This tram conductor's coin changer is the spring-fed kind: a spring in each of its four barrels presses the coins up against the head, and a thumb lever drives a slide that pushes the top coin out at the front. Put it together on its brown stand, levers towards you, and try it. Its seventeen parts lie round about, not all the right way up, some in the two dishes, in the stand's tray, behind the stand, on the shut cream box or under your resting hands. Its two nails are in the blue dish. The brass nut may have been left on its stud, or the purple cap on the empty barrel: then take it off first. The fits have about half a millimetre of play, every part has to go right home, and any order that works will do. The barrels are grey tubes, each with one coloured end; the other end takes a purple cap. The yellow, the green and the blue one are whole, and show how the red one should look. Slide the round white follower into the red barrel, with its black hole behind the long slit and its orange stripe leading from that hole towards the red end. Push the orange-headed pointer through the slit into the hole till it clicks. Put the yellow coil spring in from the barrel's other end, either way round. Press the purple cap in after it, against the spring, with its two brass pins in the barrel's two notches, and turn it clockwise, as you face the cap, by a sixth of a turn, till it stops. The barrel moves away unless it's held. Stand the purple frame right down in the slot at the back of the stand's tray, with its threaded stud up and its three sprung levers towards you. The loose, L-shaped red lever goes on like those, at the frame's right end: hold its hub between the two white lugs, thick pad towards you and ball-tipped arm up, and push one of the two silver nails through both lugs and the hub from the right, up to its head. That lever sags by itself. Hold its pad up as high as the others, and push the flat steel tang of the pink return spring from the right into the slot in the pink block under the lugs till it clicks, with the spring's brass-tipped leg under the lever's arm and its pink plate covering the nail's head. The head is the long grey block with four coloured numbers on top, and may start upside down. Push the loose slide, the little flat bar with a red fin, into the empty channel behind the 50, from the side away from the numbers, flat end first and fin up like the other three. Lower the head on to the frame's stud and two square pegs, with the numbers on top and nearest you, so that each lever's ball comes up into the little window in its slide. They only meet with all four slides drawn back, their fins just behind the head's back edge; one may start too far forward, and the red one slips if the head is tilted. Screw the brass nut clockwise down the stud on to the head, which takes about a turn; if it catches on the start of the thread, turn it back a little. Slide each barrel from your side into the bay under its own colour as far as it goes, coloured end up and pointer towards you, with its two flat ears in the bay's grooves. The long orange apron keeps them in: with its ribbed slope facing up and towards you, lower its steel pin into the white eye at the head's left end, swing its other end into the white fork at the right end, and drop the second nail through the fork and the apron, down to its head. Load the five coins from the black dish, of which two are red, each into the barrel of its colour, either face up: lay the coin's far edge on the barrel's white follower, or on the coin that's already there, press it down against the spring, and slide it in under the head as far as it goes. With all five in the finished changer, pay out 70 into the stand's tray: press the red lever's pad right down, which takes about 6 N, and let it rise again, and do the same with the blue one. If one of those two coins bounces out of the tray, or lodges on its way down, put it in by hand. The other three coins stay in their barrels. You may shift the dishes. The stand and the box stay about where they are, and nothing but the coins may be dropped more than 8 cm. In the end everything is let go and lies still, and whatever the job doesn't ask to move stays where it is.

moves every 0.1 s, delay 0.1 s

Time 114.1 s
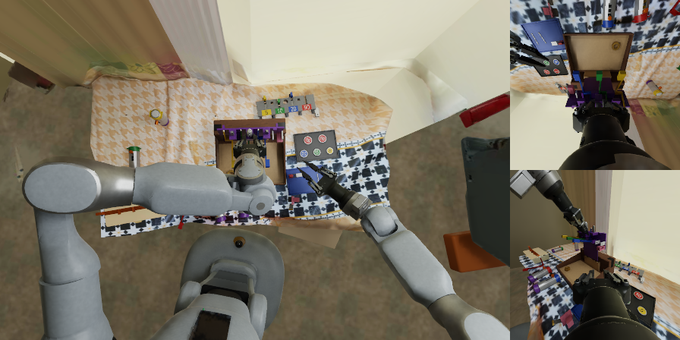C584 R536737281430534562567500575027e612647175 L494718301497580560400500495022e415620256

hold
L500503504
L500505507
L500506506
L499508502
L499509500e505497499
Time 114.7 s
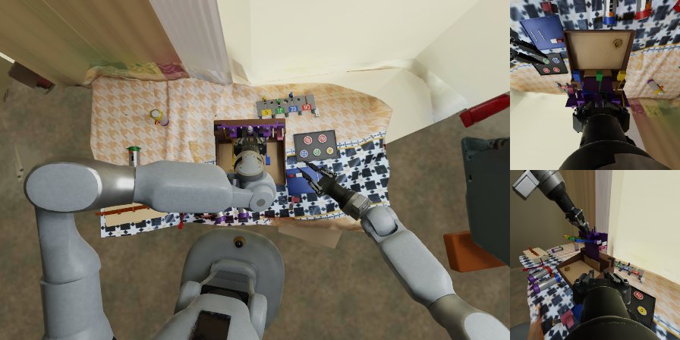C584 R536737281430534562567500575027e612647175 L494719303497579561400500495022e415621256

L499509500e506496499
L500507500
L501507500
L500508500
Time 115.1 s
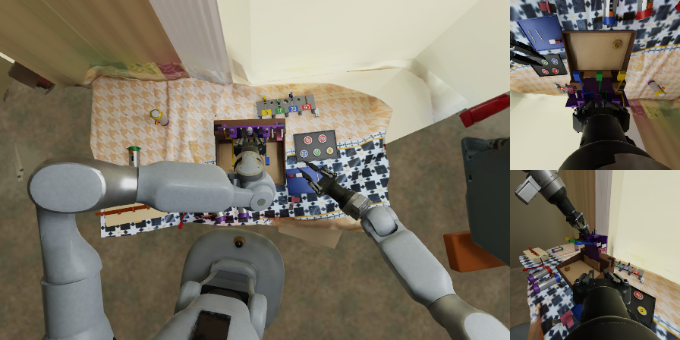C584 R536737281430534562567500575027e612647175 L494722303497580561400500495022e416620256

L500506500
L500504500
L500503499
L500503499
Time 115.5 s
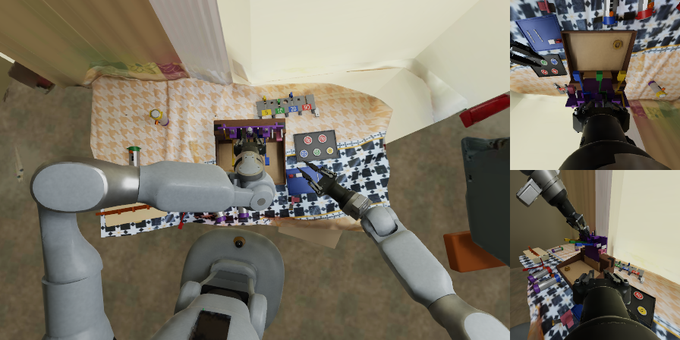C584 R536737281430534562567500575027e612647175 L494723304497579561400500495022e417622257

L500502499
L501502499
L501502500
L500503500
L500502499
L500502499
L500502500
L500502500
L500502499
L500506499
L501511499
L501516499
L500517499
L500517499
L501515499
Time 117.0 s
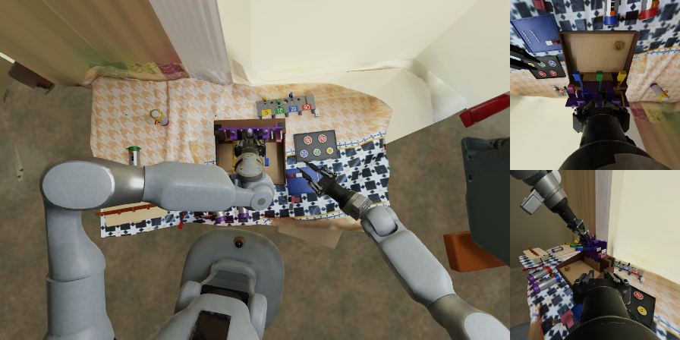C584 R536737281430534562567500575027e612647175 L494729304497579561400500495022e418624257

L501511499
L500510499
L500509499
L501509499
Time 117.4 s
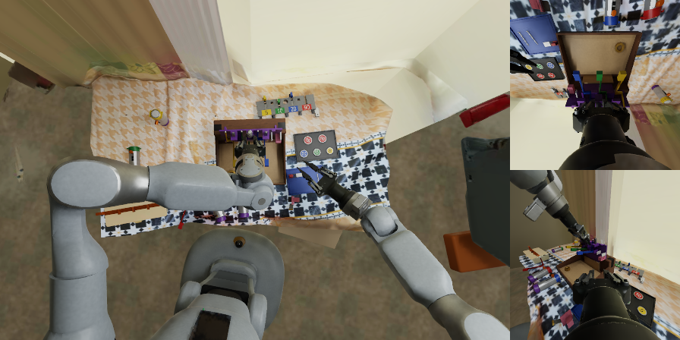C584 R536737281430534562567500575027e612647175 L494733304497579561400500495022e419627258

L501508499e500512502
L500506499e498512502
L500506499
L501505499
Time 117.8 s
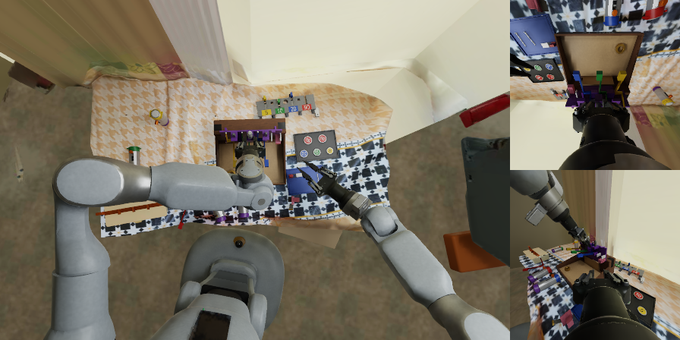C584 R536737281430534562567500575027e612647175 L494735304497579561400500495022e419630258

L501505499
L501503499
L501503499
L501503499
L500503499
L500503499
L501503499
L501503499
L501503499
L501503499
L501503499
L500503499
L500503499
L501503499
L501503499500500500517
L501503499500500500517
L500503498500500501514
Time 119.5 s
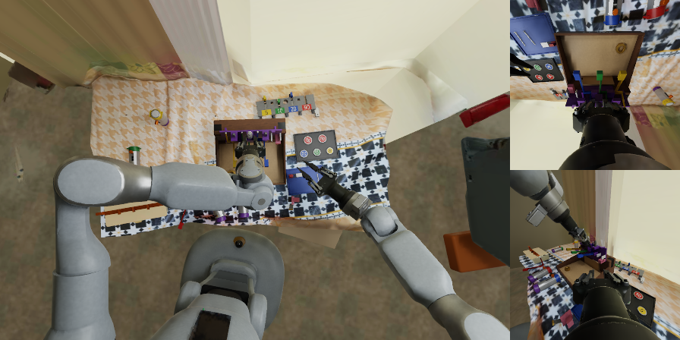C584 R536737281430534562567500575027e612647175 L494735304497579561400500495034e419630258

L500504497499501501505
L500504497
L500504497
L500504497
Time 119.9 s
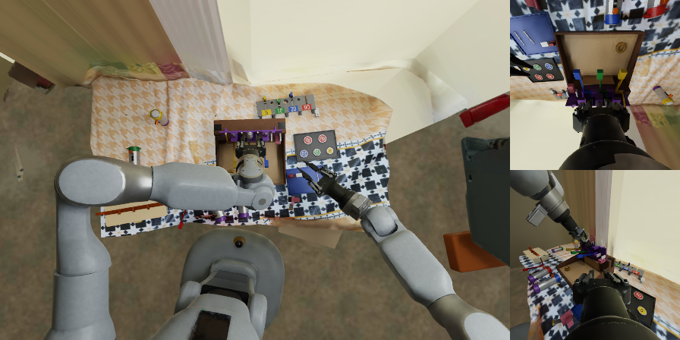C584 R536737281430534562567500575027e612647174 L494735304497579561400500495037e419630258

R506509494494505496487 L500504497
R512518488489511493487 L500504497
R514523480484515491491 L501494490
R516530474480518488500 L501484483
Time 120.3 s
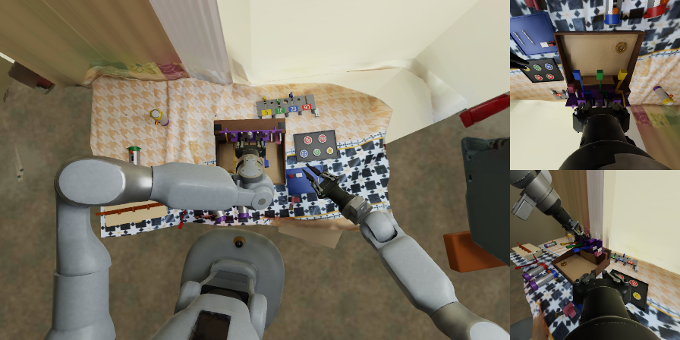C584 R542745277444551565577504563016e613645170 L494735303497579561400499496038e419629258

R515528474480518488500 L501474479
R513527474481517489500 L500471477499499499500
R511523479484514490500e500505501 L500484471490498496492
R508520482486512492500e499507506 L499496468482498492492
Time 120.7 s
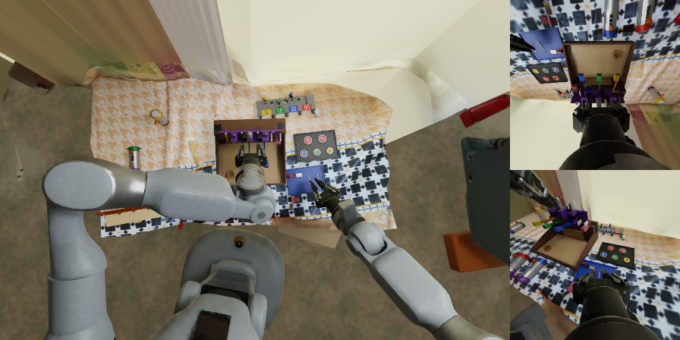C584 R551758267474577558592502539016e613643167 L495726292498583556400502494036e414626257

R504513489490509495500 L500498467477496489494
R501509492494505496500 L501498464474494488500
R500504497498502498500 L507485466475492486500
R498501499 L508475468475489485500e467504493
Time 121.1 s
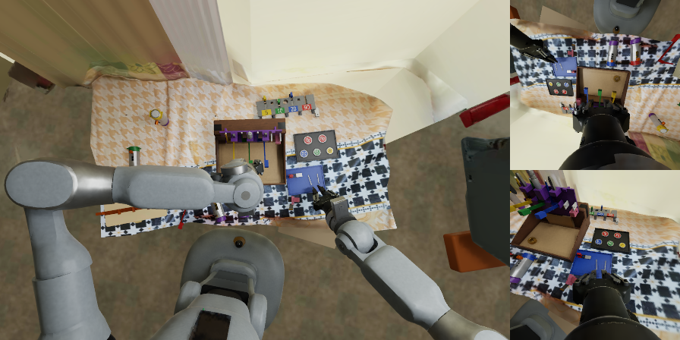C584 R553762263484584552595500530016e613645169 L496725277512597523403516483031e400629256

L512472468477487484500e470505493
L511474470479485484500
L512486468479482485500
L512495468480481486500
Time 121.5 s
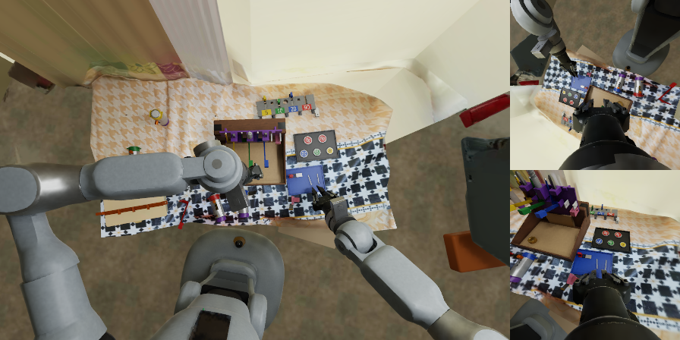C584 R553762263484584552595500530016e613645170 L502714263534594496416529454031e387635252

L511499472482480487500
L510500479483478487500
L508500487484476488500
L505501492484475490500
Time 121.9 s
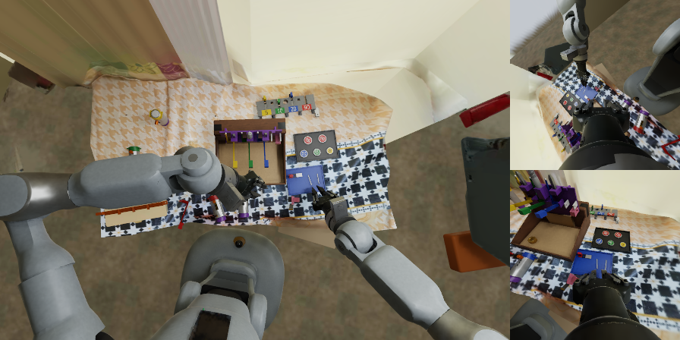C584 R553762263484584552595500530016e613645170 L507714255555583489443528423031e377647247

L501499500486474492500
L496500505487473494500
L491500509488473495500
L487500511488472496500
